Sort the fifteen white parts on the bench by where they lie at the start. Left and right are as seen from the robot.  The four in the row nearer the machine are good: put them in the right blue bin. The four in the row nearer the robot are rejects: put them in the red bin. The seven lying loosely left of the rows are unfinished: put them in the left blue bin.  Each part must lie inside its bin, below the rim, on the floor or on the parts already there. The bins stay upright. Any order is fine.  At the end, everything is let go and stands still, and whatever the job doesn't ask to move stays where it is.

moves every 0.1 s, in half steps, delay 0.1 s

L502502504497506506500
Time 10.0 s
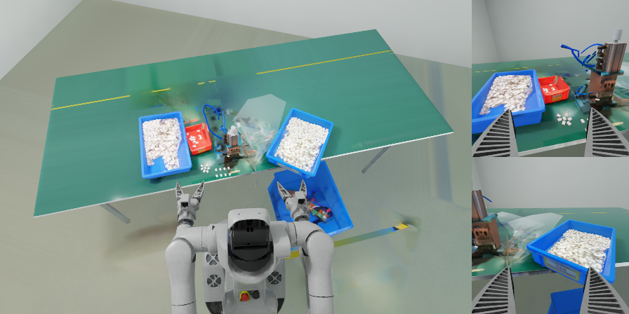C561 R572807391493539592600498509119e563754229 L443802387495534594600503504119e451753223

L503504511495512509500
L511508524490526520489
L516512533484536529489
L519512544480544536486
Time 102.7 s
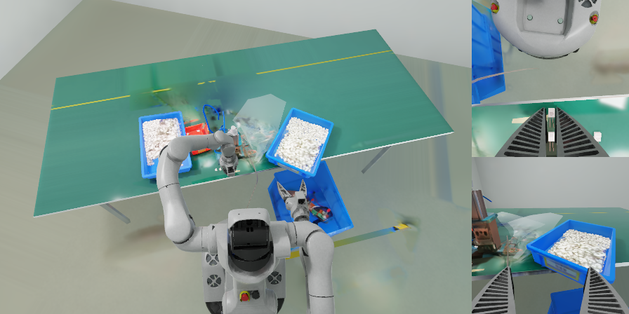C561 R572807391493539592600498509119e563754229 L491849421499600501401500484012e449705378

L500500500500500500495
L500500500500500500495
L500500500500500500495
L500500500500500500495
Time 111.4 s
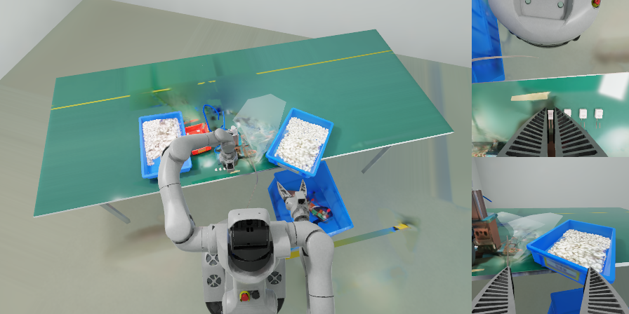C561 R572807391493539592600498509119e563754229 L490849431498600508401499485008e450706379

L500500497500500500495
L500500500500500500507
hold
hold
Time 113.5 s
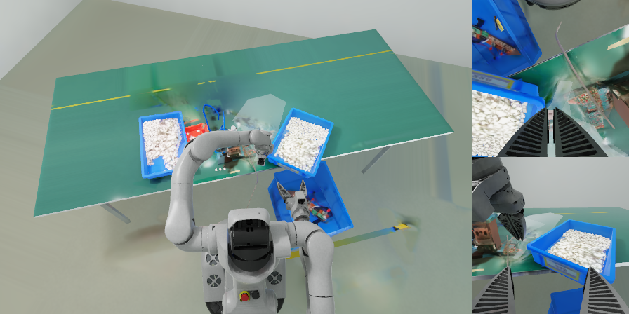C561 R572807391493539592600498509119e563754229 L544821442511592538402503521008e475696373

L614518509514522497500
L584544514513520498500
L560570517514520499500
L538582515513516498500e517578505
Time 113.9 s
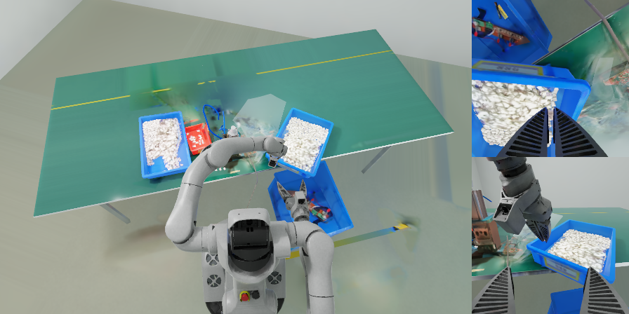C561 R572807391493539592600498509119e563754229 L564826447519586547407501537008e487705371

L529582516511514497500e506580508
L516566506504508496500
L507544504501504499500
L506518503501502499514
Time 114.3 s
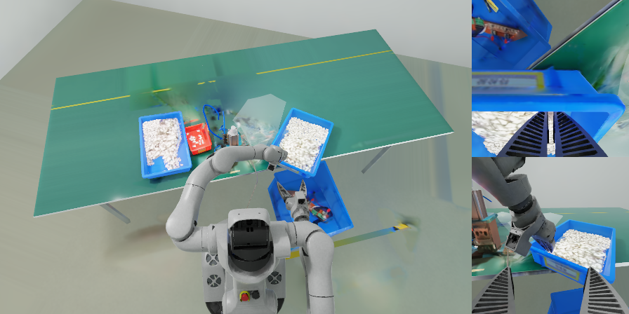C561 R572807391493539592600498509119e563754229 L569839451525583551411499545008e490717371

L503508497500502500513e494510503
L503502497500500500507
L498504496
hold
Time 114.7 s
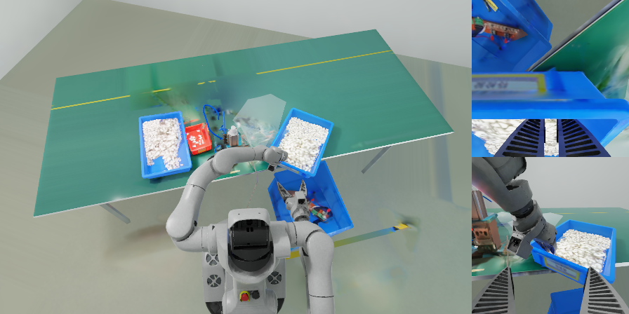C561 R572807391493539592600498509119e563754229 L570841451525582551411499546020e490719371

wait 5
L497486494497498500500
L494472489494496500500
L486440477490490502500
L479414470487486502500
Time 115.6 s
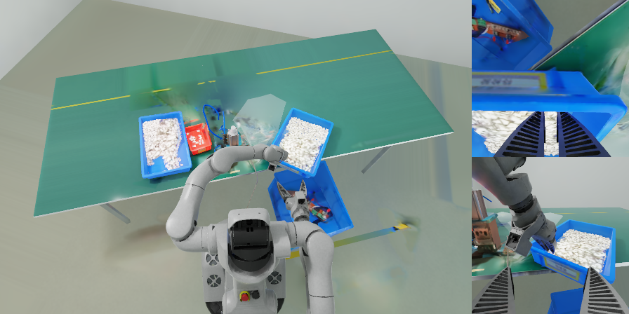C561 R572807391493539592600498509119e563754229 L569839450524583550410500544020e489717372

L459416474487484502500e447444517
L439432477486482503500e437454519
L406468479483480504500
L385486484485480502500
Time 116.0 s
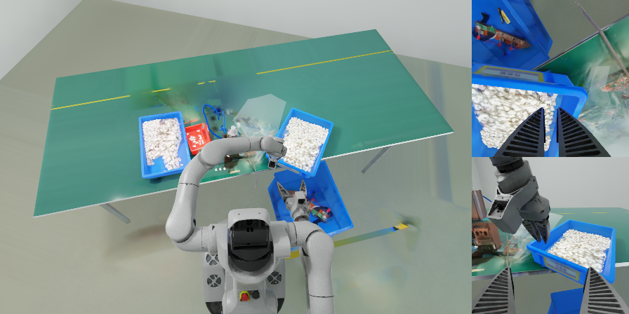C561 R572807391493539592600498509119e563754229 L559823442516589542405503531020e478706375

L369498486485478502500
L363502487483478504500
L359512483482478502500
L360518478482478502500
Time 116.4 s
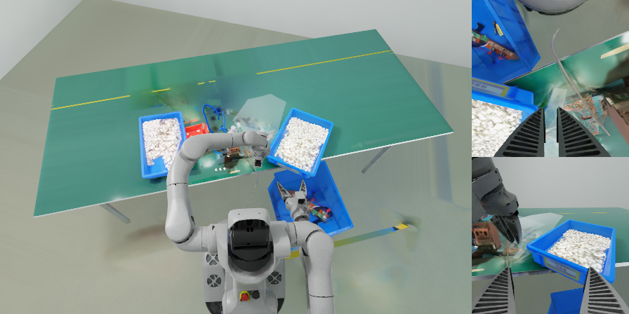C561 R572807391493539592600498509119e563754229 L537823439510593534402504519020e462702377

L361522474480476504500e423484492
L364524471480478504500e429486489
L376518476485480502500
L384520476485480502500
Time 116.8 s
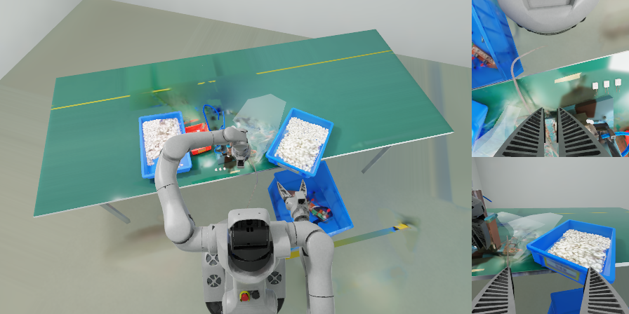C561 R572807391493539592600498509119e563754229 L506828433502598521400502501020e445700376

L404534480485482502500
L424548488486484501500
L446562494487486502500
L463570496490488502500
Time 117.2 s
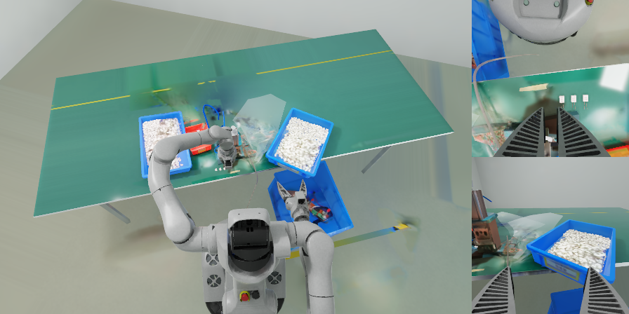C561 R572807391493539592600498509119e563754229 L489834431499599512401500490020e437702375

L481554494494494500500
L490536493
L496518499
L497508497
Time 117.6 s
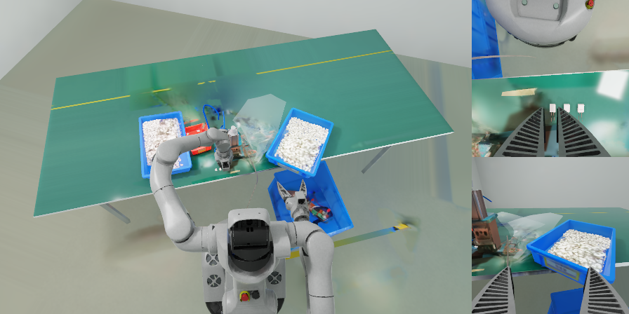C561 R572807391493539592600498509119e563754229 L484844430498600508401499484020e438708377

hold
hold
hold
hold
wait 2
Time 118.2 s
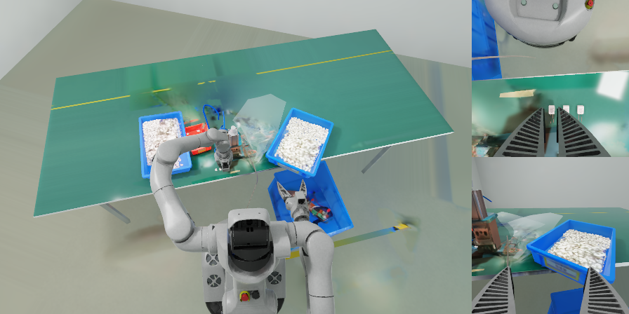C561 R572807391493539592600498509119e563754229 L483845430498600508401499484020e438708377

hold
L499506501
L496512502
L497516500
L499516499
L500512500
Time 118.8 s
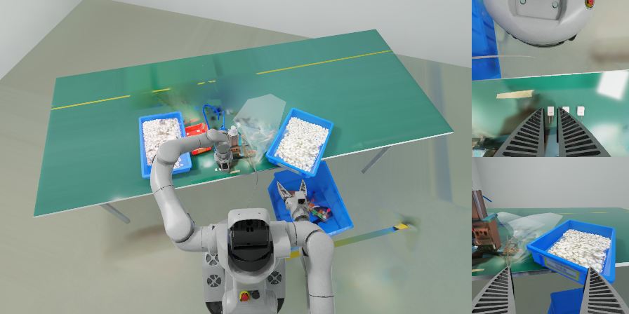C561 R572807391493539592600498509119e563754229 L483847430498600508401499484020e438709377

L500508500
L500506500
hold
L499502501500500500495
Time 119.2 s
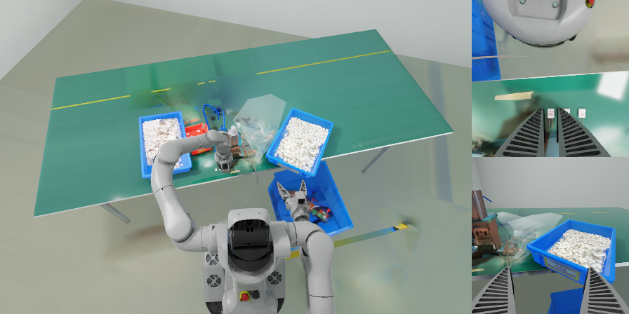C561 R572807391493539592600498509119e563754229 L483848430498600508401499484020e438710377

L500502503500500500495
L500502500500500500495
L501500499500500500495
L500500500500500500495
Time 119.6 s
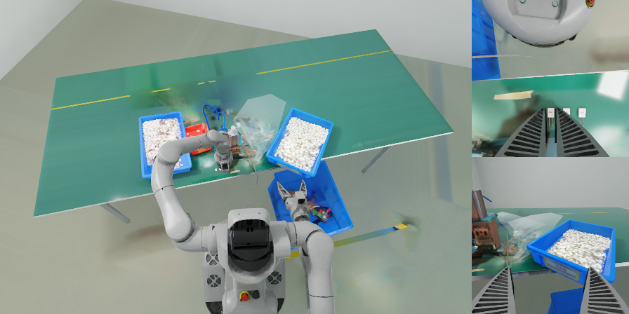C561 R572807391493539592600498509119e563754229 L483849430498600508401499484013e438711377

L499500501500500500495
L499500501500500500495
L500500500500500500495
L500500500500500500495
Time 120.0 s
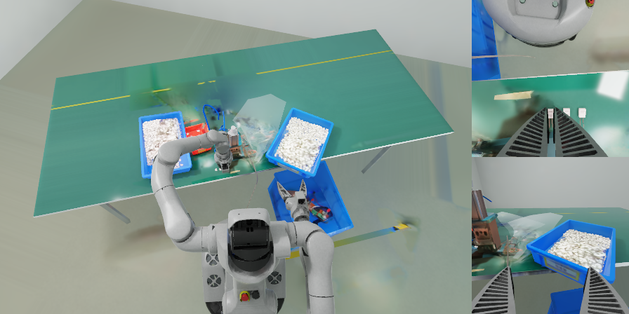C561 R572807391493539592600498509119e563754229 L483849430498600508401499484008e438711377

L500500500500500500495
L500500500500500500507
hold
hold
hold
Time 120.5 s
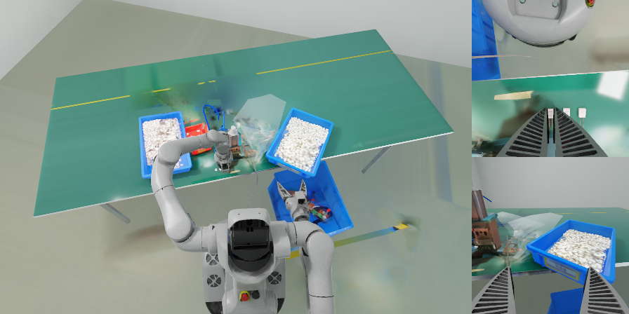C561 R572807391493539592600498509119e563754229 L483849430498600508401499484008e438710377

L507484498
L513468498
L525432499504506498500
L537406501508510497500
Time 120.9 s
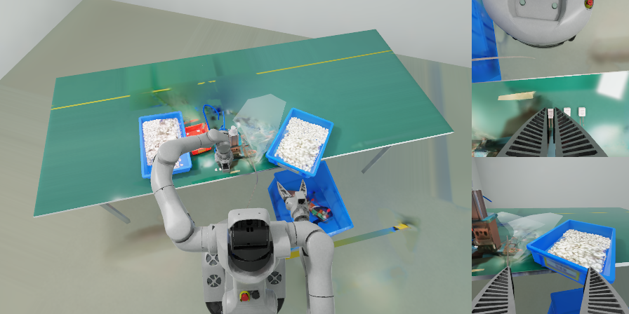C561 R572807391493539592600498509119e563754229 L484845429498600508401499486008e438708377

L556414507511512497500
L569436514514512497500
L599456519515516498500
L623466528518520498500
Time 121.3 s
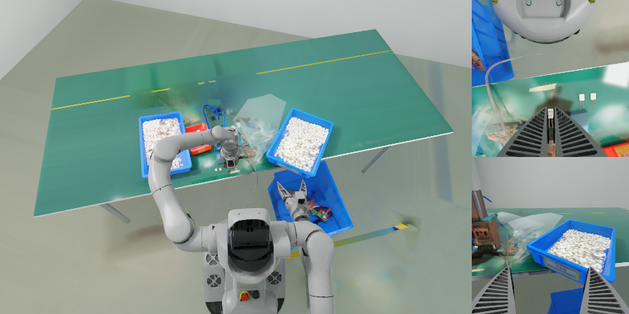C561 R572807391493539592600498509119e563754229 L497831431501599516400502495008e440700375

L637470530518522498500
L642474529518522498500e592494506
L646478524520522496500e598498500
L648478521520522496500
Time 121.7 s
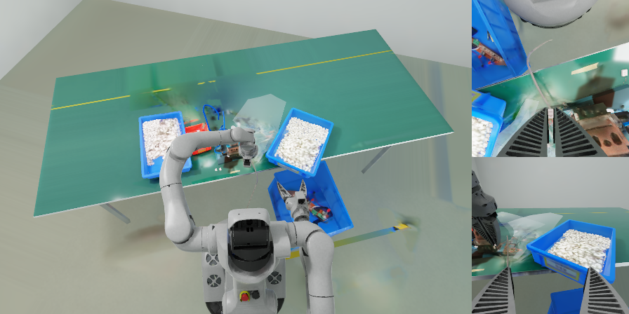C561 R572807391493539592600498509119e563754229 L523825437506596528401503510008e455699377

L649482517520522496500
L651490510518522498500
L642500505517522496500
L635506501517522496500
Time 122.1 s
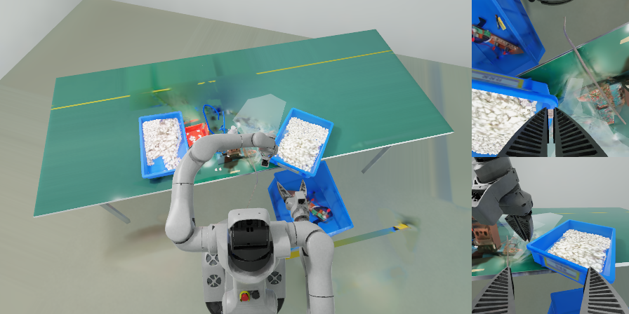C561 R572807391493539592600498509119e563754229 L548822441512591539403503524008e472701375

L604534505515520498500
L578558512514520497500
L548580519511516497500
L532588521510514498500
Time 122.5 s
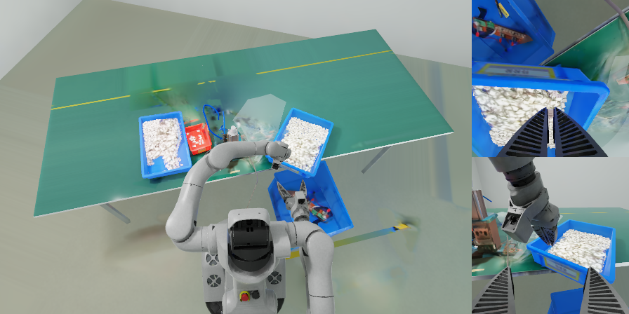C561 R572807391493539592600498509119e563754229 L570829446521585548408501540008e488711371

L519566515507510498500e514564497
L514542505504506498500e501548501
L506526497499502499514
L501510496499500499513
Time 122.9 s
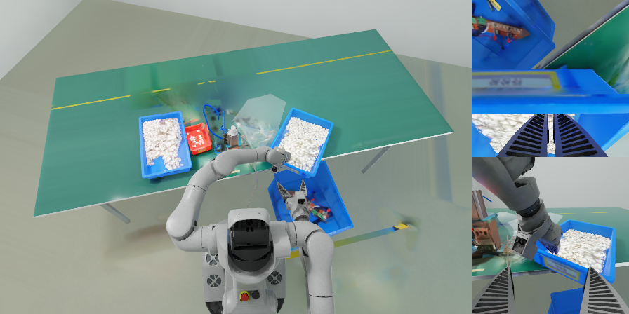C561 R572807391493539592600498509119e563754229 L573840449525582551411499546011e491721371

L504498498500500500507
L503498500
hold
hold
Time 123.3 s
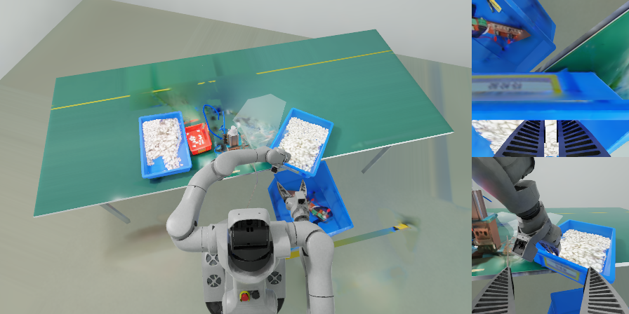C561 R572807391493539592600498509119e563754229 L574841449525582551411499546020e491722371

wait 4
L500484494499498499500
L497470489496496499500
L485438484492490500500
L476416476489484503500
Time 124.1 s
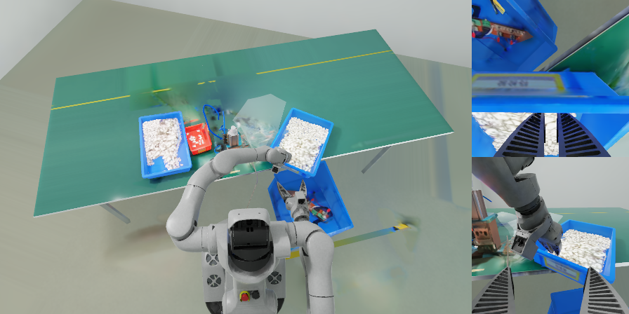C561 R572807391493539592600498509119e563754229 L573837446524584549410500544020e489719372

L458418478489484503500e450450519
L443434483487484502500e437460521
L406468487485482502500
L386484494485482502500
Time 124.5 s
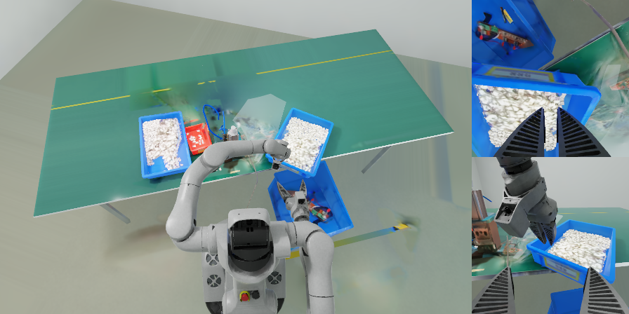C561 R572807391493539592600498509119e563754229 L565823441517588543406502533020e479710375

L370494498485480502500
L364498498485478502500
L360506494485478502500
L358510490485478502500e413470497
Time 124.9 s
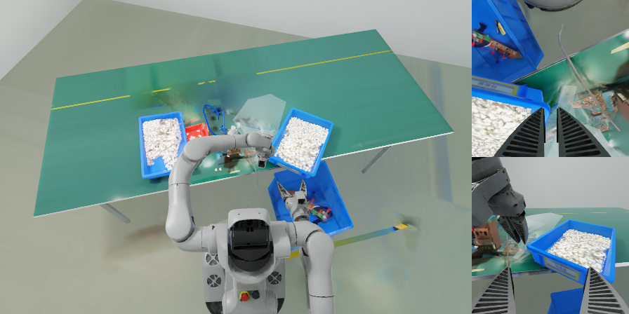C561 R572807391493539592600498509119e563754229 L543823439512593536403503523020e463706378

L359516483483478504500e422470491
L368510485485478502500
L365516480483478501500
L361520474483478501500
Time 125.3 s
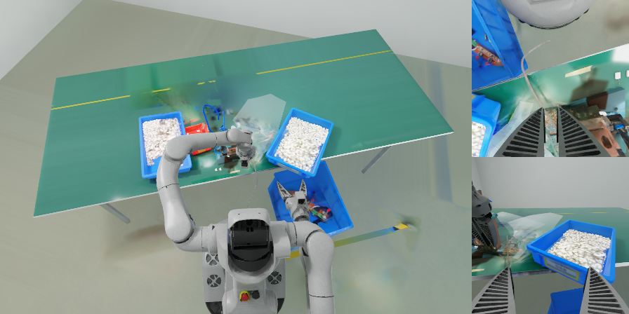C561 R572807391493539592600498509119e563754229 L512826434504597525400503506020e445702377

L373520473485480502500e437486480
L383518474485482502500e450486481
L413526489487484499500
L433544493489484501500
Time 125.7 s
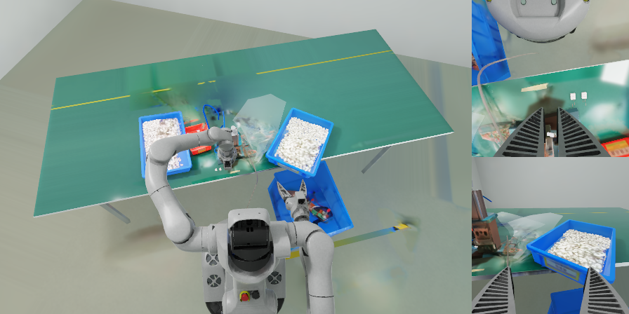C561 R572807391493539592600498509119e563754229 L487831430500599515400501493020e433701374

L452560494489486501500
L466568496490490499500
L478554494493494499500
L486536495
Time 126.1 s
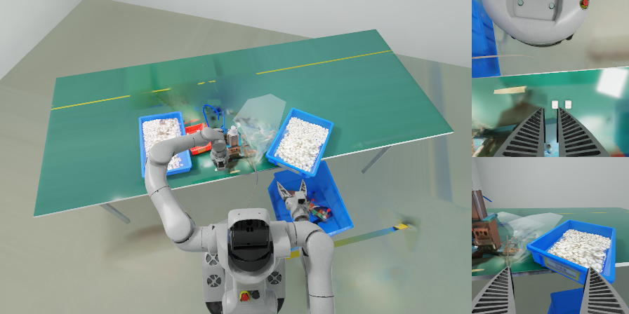C561 R572807391493539592600498509119e563754229 L478842429498600508401500485020e432706375

L493516499
L496508499
hold
hold
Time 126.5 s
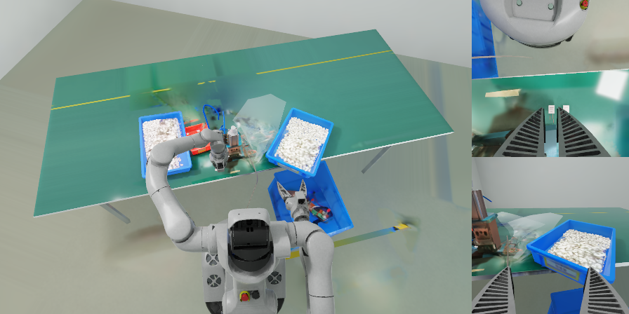C561 R572807391493539592600498509119e563754229 L477845429498600507401500484020e432709375

L499508499
L499514499
L499516499
L497516500
L497512500
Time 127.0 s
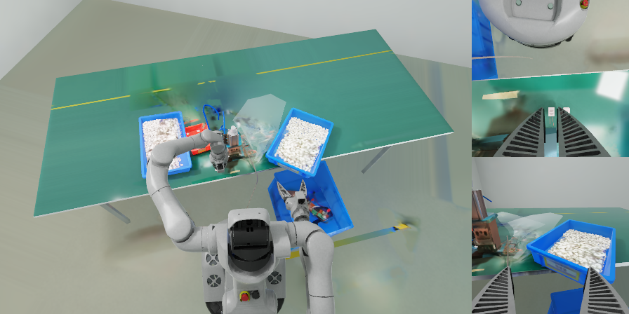C561 R572807391493539592600498509119e563754229 L477847429498600507401500484020e432710375

L499510501
L499506501
L499504501
L499502501500500500495
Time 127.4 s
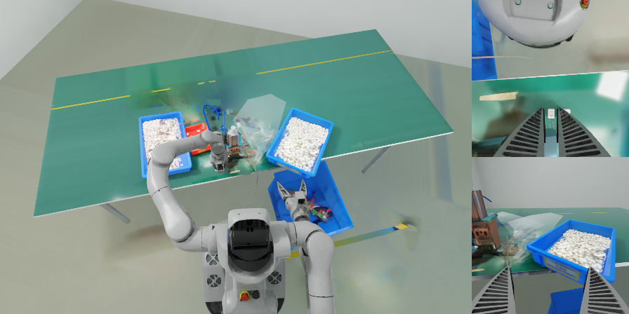C561 R572807391493539592600498509119e563754229 L477848429498600507401500484020e433711376

L499502501501500501495
L500502500500500500495
L499502499500500500495
L500500500500500500495
